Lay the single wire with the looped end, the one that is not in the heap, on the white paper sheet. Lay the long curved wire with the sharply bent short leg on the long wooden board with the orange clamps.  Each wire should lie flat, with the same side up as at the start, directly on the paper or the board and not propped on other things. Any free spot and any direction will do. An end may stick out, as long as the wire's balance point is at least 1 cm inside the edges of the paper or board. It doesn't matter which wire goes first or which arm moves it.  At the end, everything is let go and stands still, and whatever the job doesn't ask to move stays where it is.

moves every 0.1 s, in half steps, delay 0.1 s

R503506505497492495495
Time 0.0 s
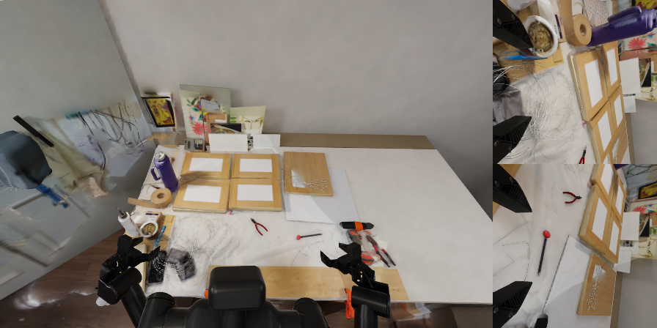C548 R601776360469557576593501537103e590749235 L384777366535558573591499458103e416770264

R505514512493484489495
R510520519489476483488
R510524522488472480490
R514522524488472477486
R512526523487472478490
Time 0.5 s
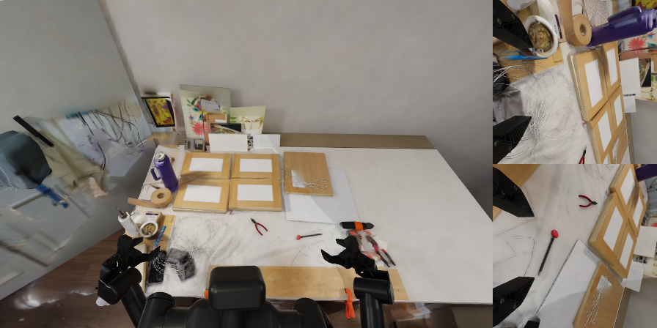C548 R603780364465567566585493553091e600742241 L384777366535558573591499458103e416770264

R511524525487472478486
R512524523487472478490
R512522523488472480486
R515524523488472480490
R515524523487472478485
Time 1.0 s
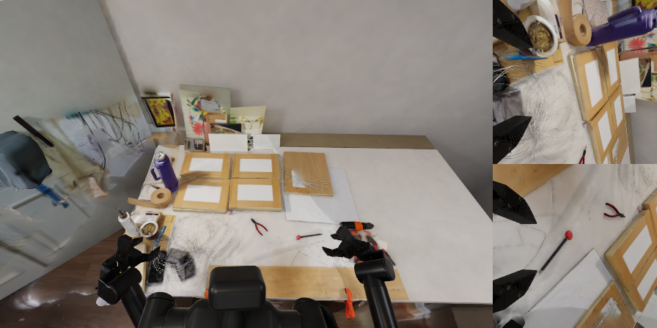C548 R605786369464580548567486573073e612731255 L384777366535558573591499458103e416770264

R515522523487472478489
R514522524487472478486
R516522524488472477490
R518518525488470477486
R517516527488472480490
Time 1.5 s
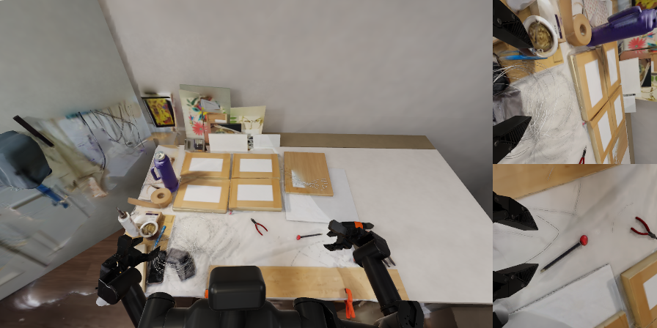C548 R609793374470591529542485589054e617720271 L384777366535558573591499458103e416770264

R513514532491472479486
R506514534491472479490
R503514531490472481485
R503512531490472481489
R505516528490472481487
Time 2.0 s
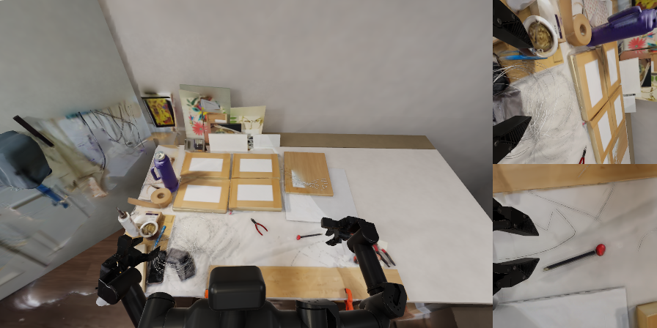C548 R613798379484598512515490598035e613725286 L384777366535558573591499458103e416770264

R505518525490476484491
R501510517495486491494
R498508512497490495500
R502514507495490493500
R499518504497492495500
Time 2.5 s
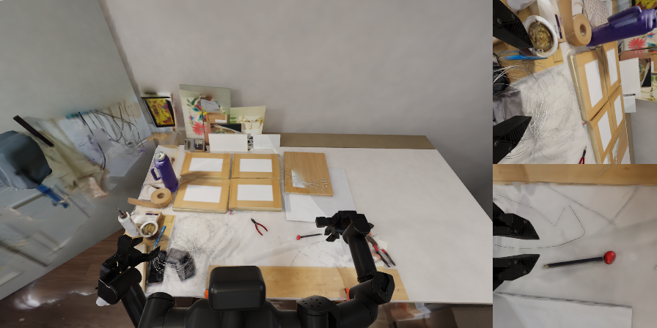C548 R614802383494600504498496600024e608727296 L384777366535558573591499458103e416770264

R499514504498492496500
R500512503497494495500
R499512504497494495500
R497512503498492496500
R500508503498494496500
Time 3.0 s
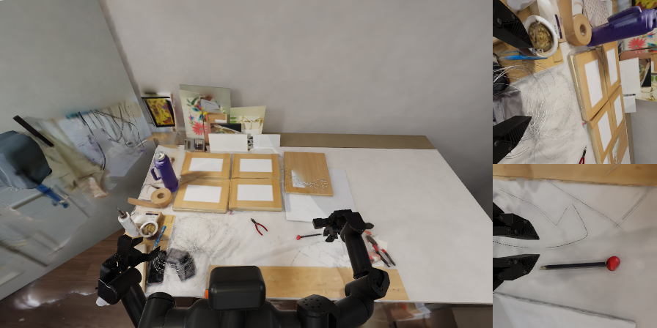C548 R614805383499600501491499600024e606728300 L384777366535558573591499458103e416770264

R500504503
hold
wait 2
R497506500
R497510500
R497512500
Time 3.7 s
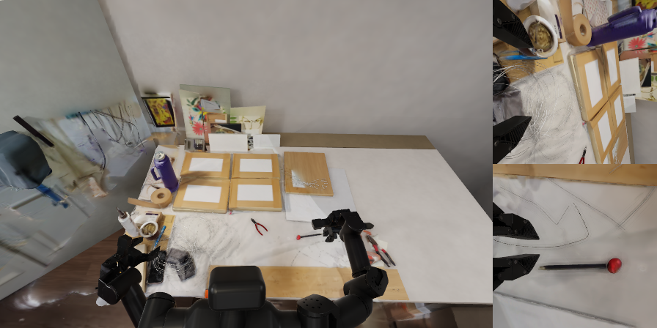C548 R614807384500600500489500599024e605728301 L384777366535558573591499458103e416770264

R500512500
R500514500
R500514500
R497512500
R497512500
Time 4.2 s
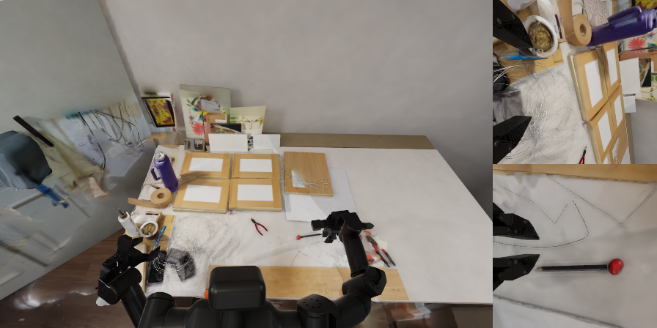C548 R614810384500600500489500599024e604729301 L384777366535558573591499458103e416770264

R497512500
R498514499
R500516500
R500514500
R500512500
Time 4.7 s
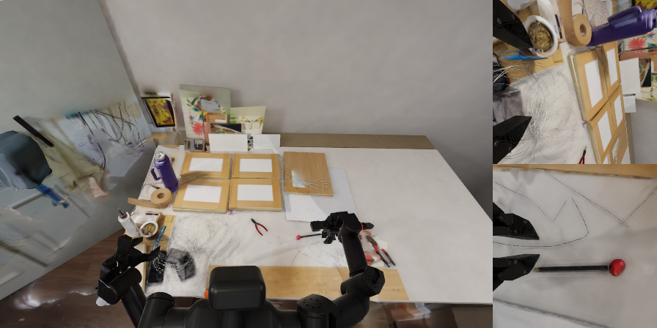C548 R614813384500600500489500599024e603730302 L384777366535558573591499458103e416770264

R499510502
R500512500
R499510502
R500508500
R499506502
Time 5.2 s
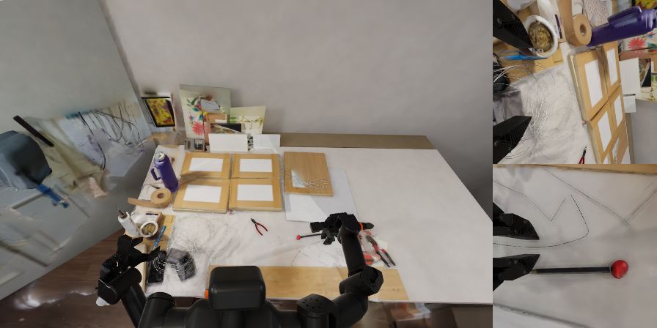C548 R614815384500600500489500599024e602731303 L384777366535558573591499458103e416770264

R500506500
R499506502
R499506502
R498508499
R500500500
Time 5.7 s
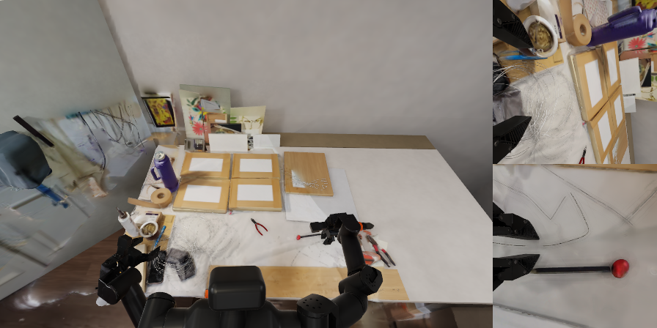C548 R614816384500600500489500599024e602731303 L384777366535558573591499458103e416770264

hold
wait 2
R500502500500500500476
R500502500500500500476
R500502500500500500484
hold
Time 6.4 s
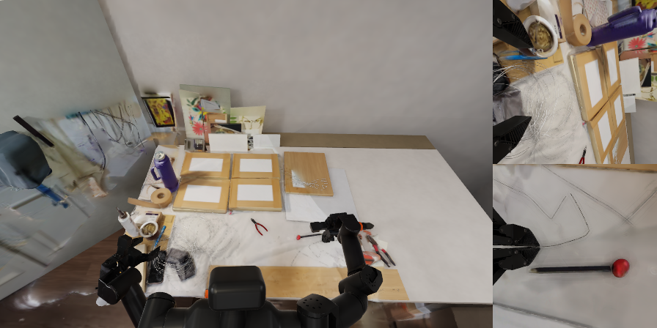C548 R614816384500600500489500599001e602731303 L384777366535558573591499458103e416770264

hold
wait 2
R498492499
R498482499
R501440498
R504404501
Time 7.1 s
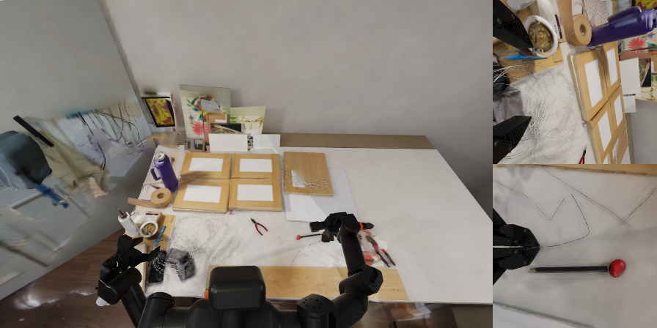C548 R613813384500600499489501599000e602731303 L384777366535558573591499458103e416770264

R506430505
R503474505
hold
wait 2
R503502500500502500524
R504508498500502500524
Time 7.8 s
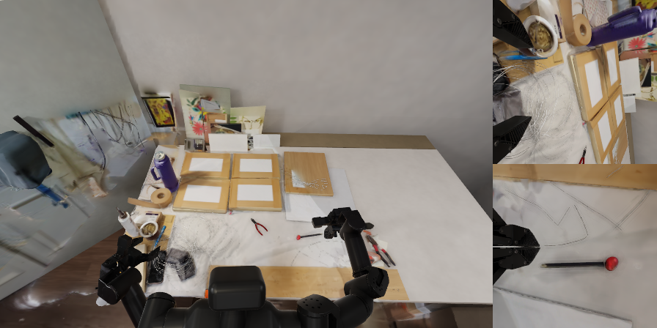C548 R614803384500600500489500599002e605728300 L384777366535558573591499458103e416770264

R504512498500502500520
R503510500500502500508
R501510498
R503512500
R504516498500502500500
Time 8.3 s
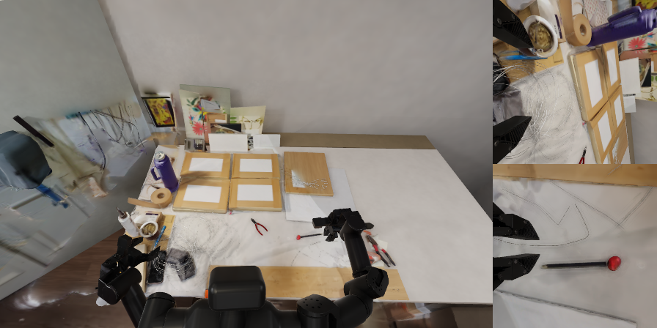C548 R615805384500600500491500600023e605728300 L384777366535558573591499458103e416770264

R501512498
R501510498
R503512500
R503514500500502500500
R500510500e503492503
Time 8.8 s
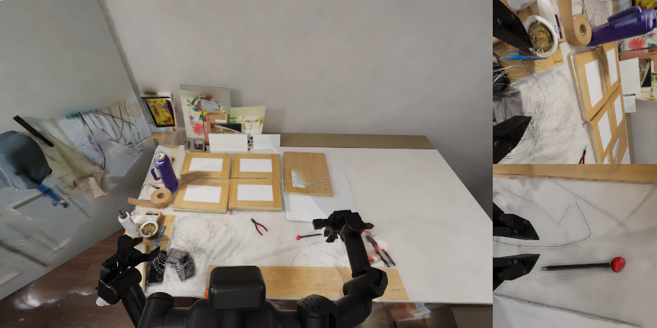C548 R616808384500600500492500600024e605729301 L384777366535558573591499458103e416770264

R501510498e503492503
R508508499500502500500
R507510501
R503508503
R499508502
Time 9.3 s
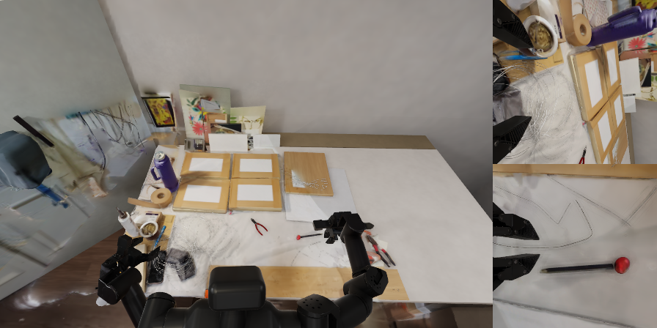C548 R616810383499600500493500600024e605728301 L384777366535558573591499458103e416770264

R500510503
R502512501
R499508502
R499506502
R499510502
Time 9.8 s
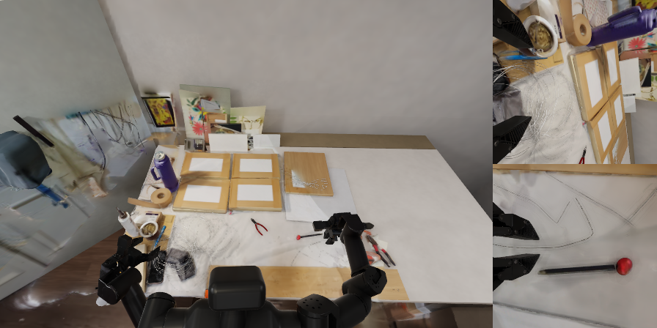C548 R617813383499600500493500600024e604729302 L384777366535558573591499458103e416770264

R499514502
R499510502
R499506502
R500504503
R500506503
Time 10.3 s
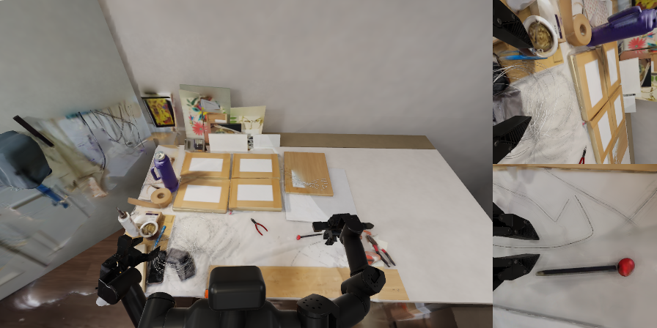C548 R617815383499600500493500600024e603730302 L384777366535558573591499458103e416770264

R499504502
R499504502
R500504503
R499506502
R499508502
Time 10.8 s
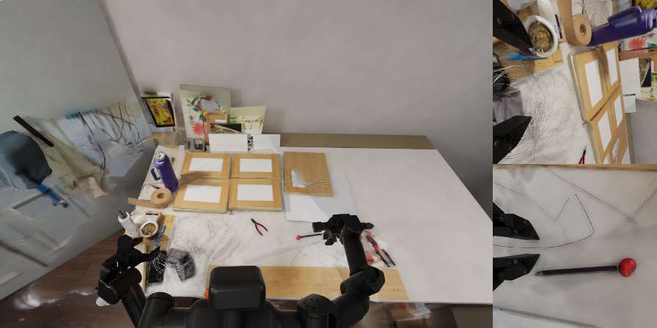C548 R617816383499600500493500600024e603730303 L384777366535558573591499458103e416770264

R500500500
hold
hold
hold
hold
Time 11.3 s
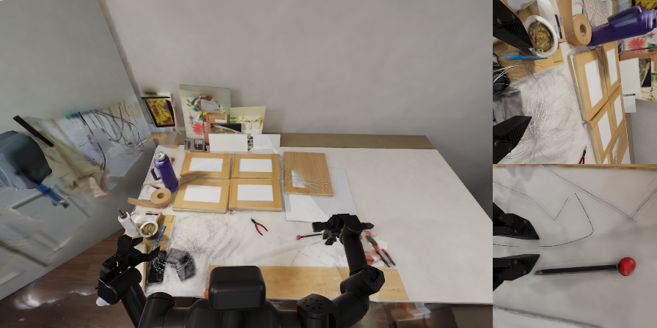C548 R616816383499600500493500600024e603730303 L384777366535558573591499458103e416770264

hold
R501502498
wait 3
R500504500500500500476
R500504500500500500476
R499504502500500500484
R499500502
hold
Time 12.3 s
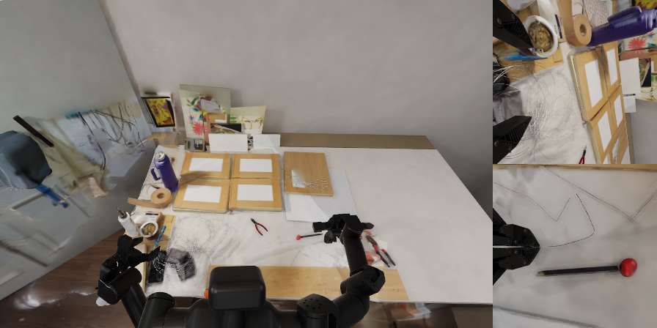C548 R617816383499600500494500600001e603730303 L384777366535558573591499458103e416770264

hold
hold
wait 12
R500490500
R500480500
R503438503
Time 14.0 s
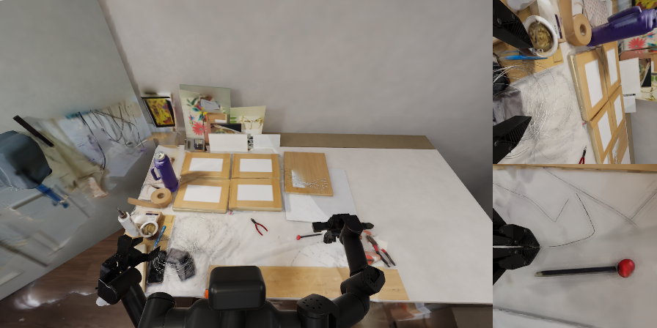C548 R616815383499600500493500600001e603729302 L384777366535558573591499458103e416770264

R503404503
R506430508
R505474507
R502496501
hold
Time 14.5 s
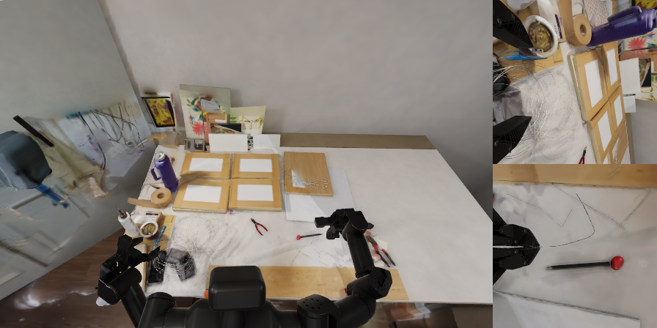C548 R617803383499600500493500600001e607726299 L384777366535558573591499458103e416770264

hold
R502498501
R502498501
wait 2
R486496476500506500506
R470494449500510500500
R479502454
R477506452498506499500
R469500443500512500500
R466498432498512499500
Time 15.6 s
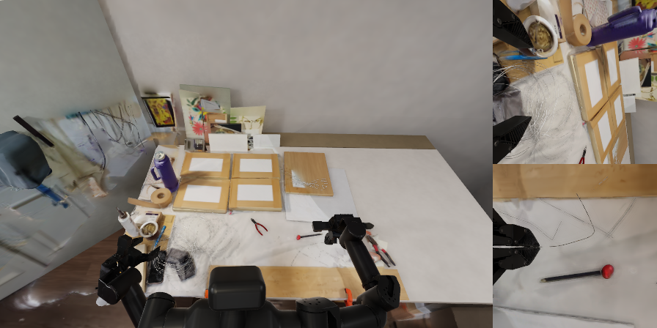C548 R611801374499600501502499600001e613724289 L384777366535558573591499458103e416770264

R477502452498506499500
R476504454498506499500
R469502443498510499500
R464502431498510499500
R477504452498506499500
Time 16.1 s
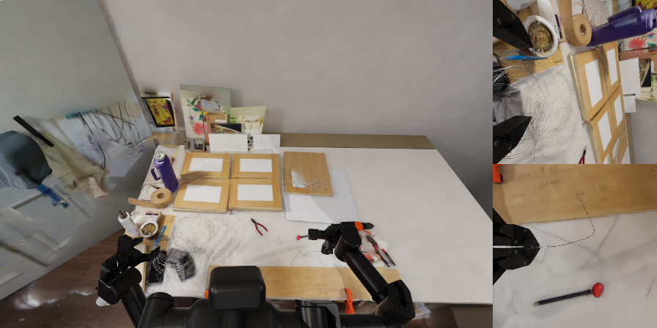C548 R603800360499600501512499599001e618716278 L384777366535558573591499458103e416770264

R479506451498506499500
R469508443500510500500
R467508431497510497500
R480508452497506497500
R479508454498506499500
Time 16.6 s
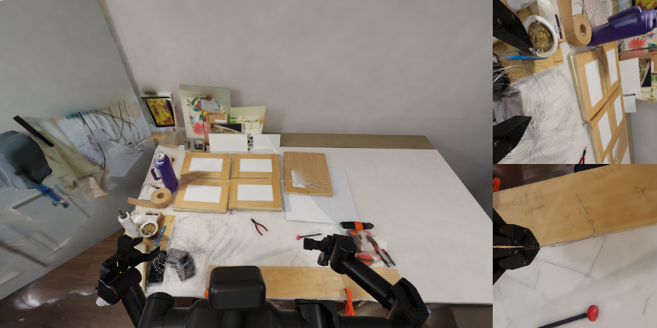C548 R596801347499600500520500598001e621704274 L384777366535558573591499458103e416770264

R470510446500512500500
R467512433498512499500
R479510454498506499500
R484514463498504499500
R481520463500506500500
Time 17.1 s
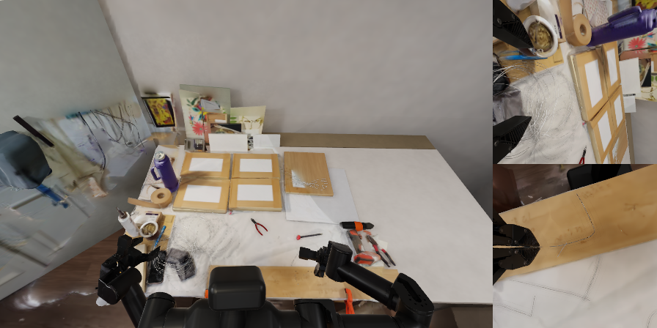C548 R590804336500600501529500596001e621695274 L384777366535558573591499458103e416770264

R480522462497506500500
R486514476
R489518488
R494524495
R498524496
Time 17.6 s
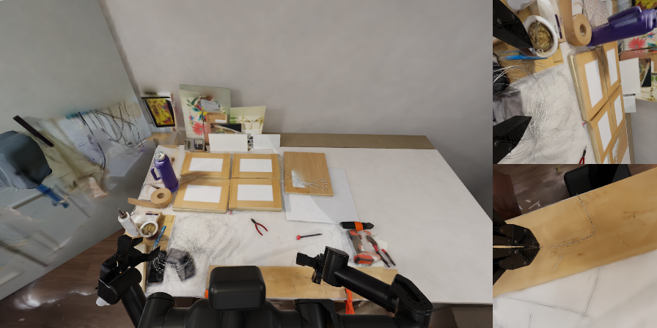C548 R587808330500600500531500595001e621696273 L384777366535558573591499458103e416770264

R497520495
R498516499
R497516497
R500516497
R500512497
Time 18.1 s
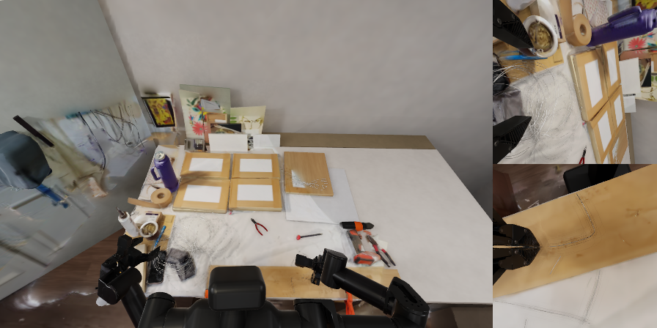C548 R586812330500600500532500595001e621701273 L384777366535558573591499458103e416770264

R500510497
R498508499
R498506499500502500524
R498504499500502500524
R497504500502500501518
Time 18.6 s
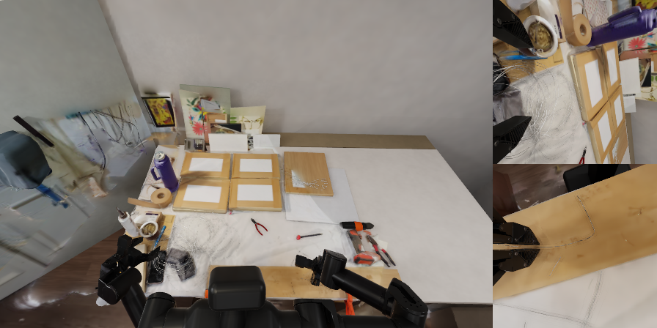C548 R587814329500600500532500595011e621702273 L384777366535558573591499458103e416770264

R497502500502500501507
hold
hold
hold
hold
hold
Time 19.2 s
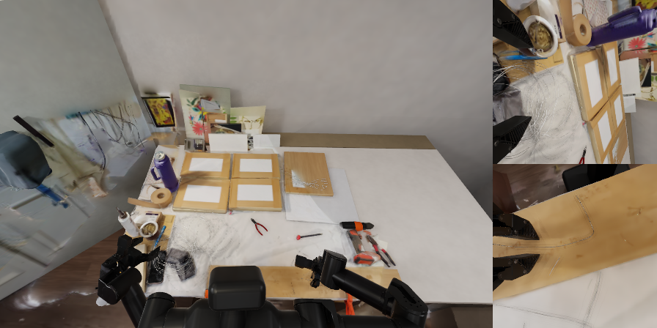C548 R586814329500600500532500595023e621701273 L384777366535558573591499458103e416770264

hold
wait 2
R500472500
R500442500
R527418512504494495500
R549414513504492495500
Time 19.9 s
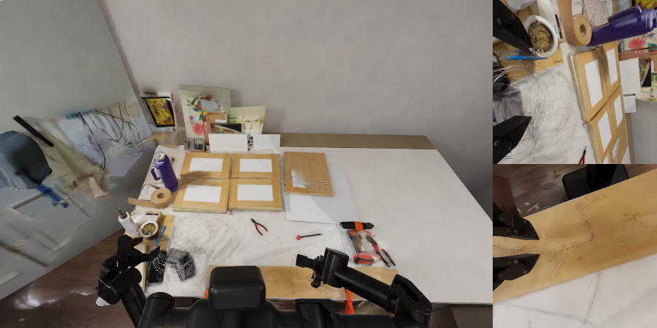C548 R586807328499600499532501595023e621693273 L384777366535558573591499458103e416770264

R572442508505492494500
R582472508506492492500
R582488498504492493500
R580488501504492493500
R580488501504494493500e484458497
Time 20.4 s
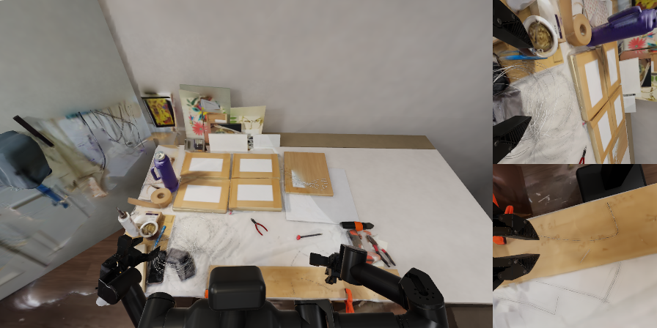C548 R603797329503600503524496597023e617671271 L384777366535558573591499458103e416770264

R577490502504494495500e486466498
R581492497502492494500
R579494496502492494500
R577492499504492493500
R578496497504494493500
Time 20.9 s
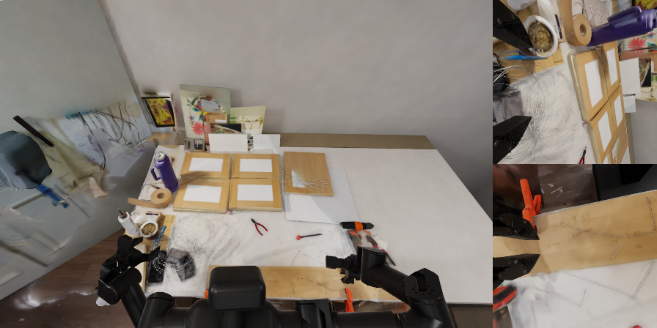C548 R621795330507600507516492598023e615665270 L384777366535558573591499458103e416770264

R578498495504492495500
R577500492504492495500
R577504489502494494500
R576508488502492494500
R570512485504492495500
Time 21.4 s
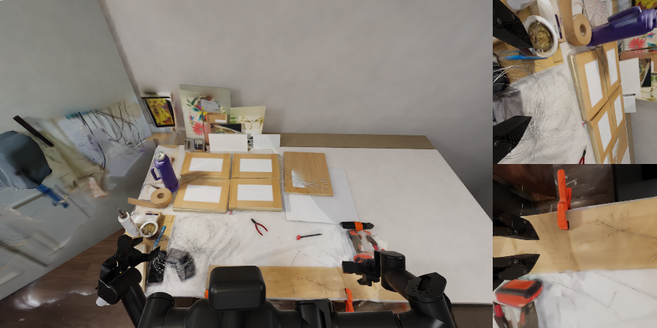C548 R640795328511599511508488599023e615665269 L384777366535558573591499458103e416770264

R572512482504494495500
R572514482502492494500
R571514484502492494500
R570518485503492497500
R571520484504492495500
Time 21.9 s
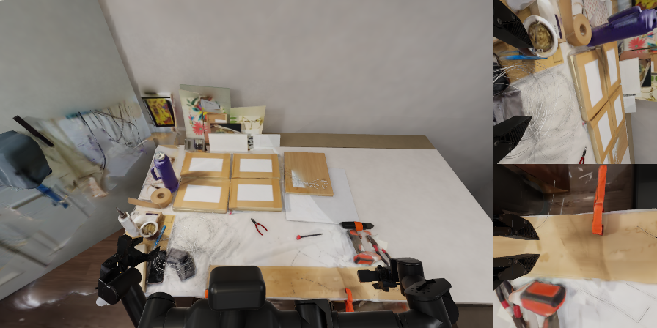C548 R658797325514598515499485599023e617670269 L384777366535558573591499458103e416770264

R565520484502494494500
R539514488
R526518493501498498500
R524524496
R522526495
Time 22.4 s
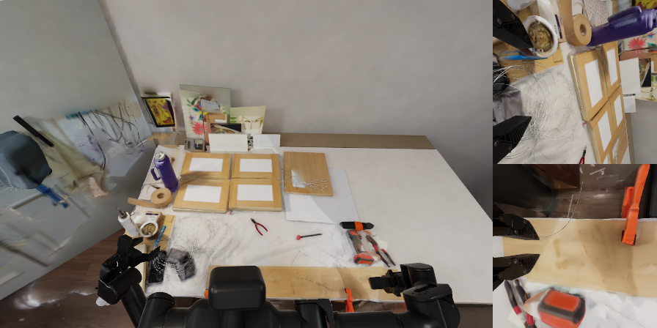C548 R670801322516597517495483598023e620678270 L384777366535558573591499458103e416770264

R517522499
R513516500500498500500
R510514501
R510512501
R508512499
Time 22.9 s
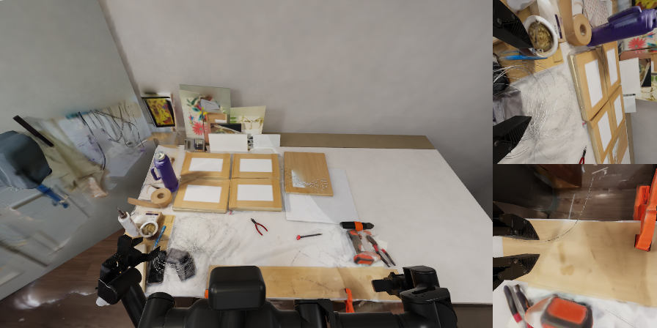C548 R675805321516597518494483598024e621685270 L384777366535558573591499458103e416770264

R507512498
R506512500500498500500
R506510500
R502506501
hold
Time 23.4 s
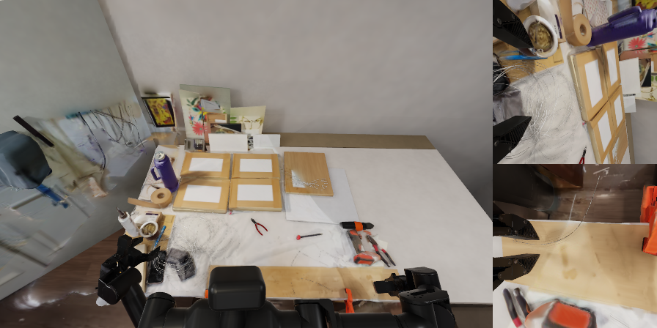C548 R677807321516597518493483598024e621688270 L384777366535558573591499458103e416770264

R497502503
R497502503
hold
hold
hold
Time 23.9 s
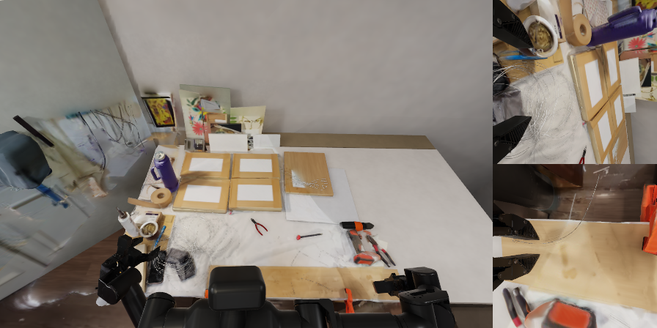C548 R677807321516597518493483598024e621689270 L384777366535558573591499458103e416770264

hold
R500504500
R501510498
R501512498
R501512498
R501512498
R501514498503500500500
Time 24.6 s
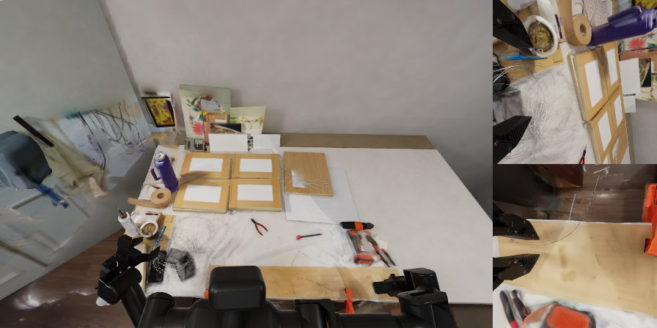C548 R677810321516597518493483598024e622691270 L384777366535558573591499458103e416770264

R500514500
R503514497
R501512498
R500510500
R500508500
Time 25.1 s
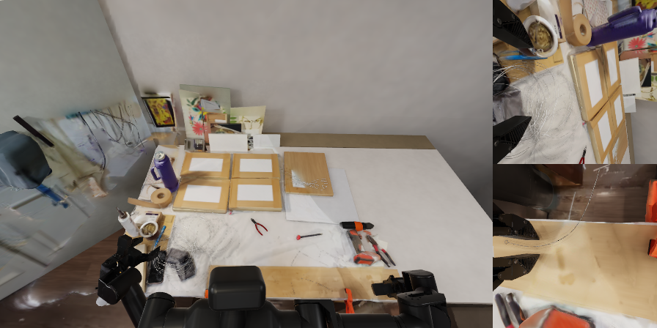C548 R677813321516597519493482598024e622694270 L384777366535558573591499458103e416770264

R500506500
R500506500
R500500500
R500500500
hold
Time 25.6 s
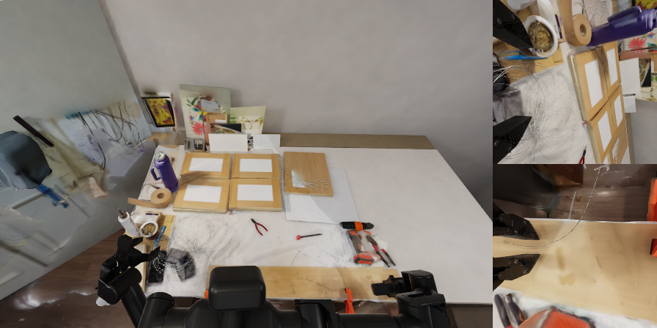C548 R677814321516597519493482598024e622695270 L384777366535558573591499458103e416770264

hold
R500500500500500500476
R500500500500500500476
R500500500500500500485
hold
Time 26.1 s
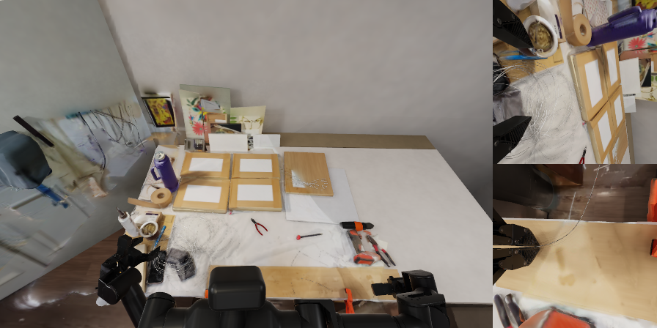C548 R677814321516597519493482598001e622694270 L384777366535558573591499458103e416770264

hold
hold
R500490500
R500480500
R502438501
R503404500
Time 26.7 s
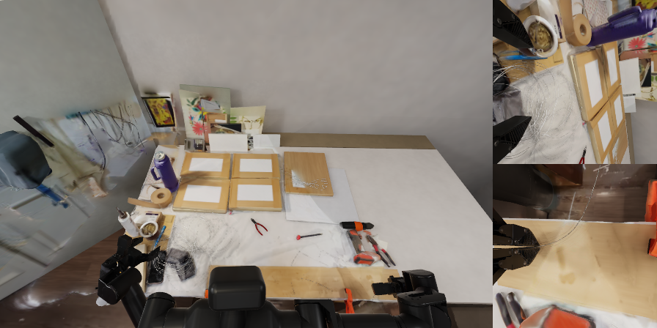C548 R677811321516597519493482598001e622692270 L384777366535558573591499458103e416770264

R507430498
R504476498
R497502497
hold
hold
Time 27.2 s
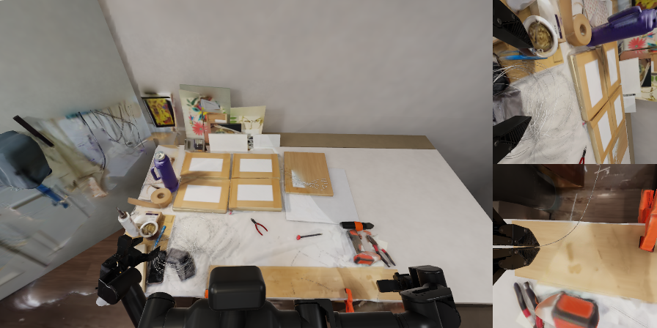C548 R677800321516597519493482598001e621683270 L384777366535558573591499458103e416770264

R486482520503502500506
R474464538503506500500
R460446560503508500500
R450440575504508498500
R450456575507508498500
R453474568507508498500
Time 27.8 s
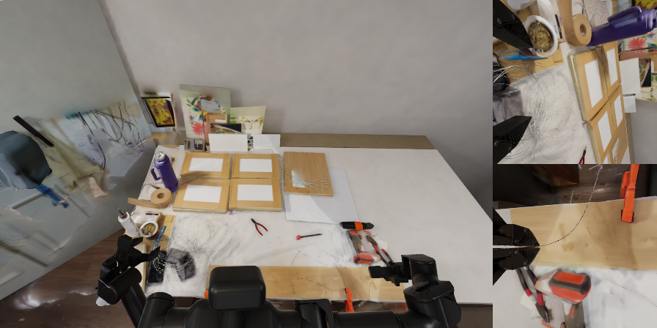C548 R669791333518596520500480598001e619674270 L384777366535558573591499458103e416770264

R453484562504510501500
R453486565506510500500
R455492566506510500500
R449500564504510501500
R450500565506510500500
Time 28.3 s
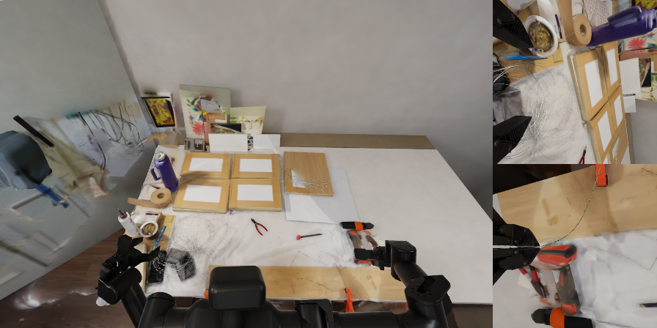C548 R659788348522595521509476597001e618674271 L384777366535558573591499458103e416770264

R449500564506508500500
R451500561504508501500
R451500561506510502500
R452498564507510501500
R450500563506510500500
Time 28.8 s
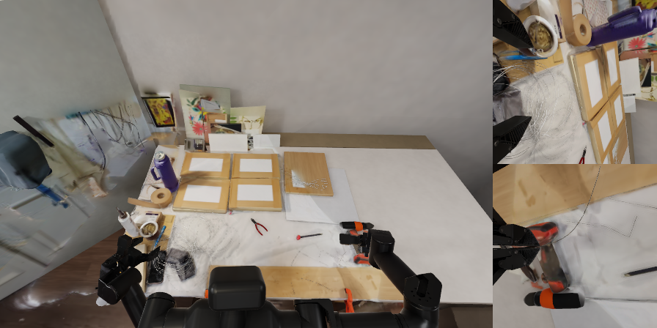C548 R648788363525594523519473594001e620685274 L384777366535558573591499458103e416770264

R450500560506510502500
R461504540506506505500
R460502548508508506500
R467490558506512500500
R445500572509512502500
